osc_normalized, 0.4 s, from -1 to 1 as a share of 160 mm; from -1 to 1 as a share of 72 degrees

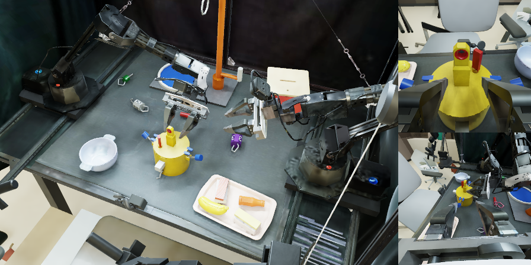R -81 -184 216, -25 90 -36, 96 27 1, 45. L -100 -18 122, -91 9 -40, 9 100 1, 47. Camera -772 -386 948, 62 26 -74, 39 -92 0

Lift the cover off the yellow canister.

[0.000, 0.000, 0.000, 0.000, 0.000, 0.000, -0.49, -0.067, 0.003, -0.026, 0.000, 0.000, 0.000, -0.55]
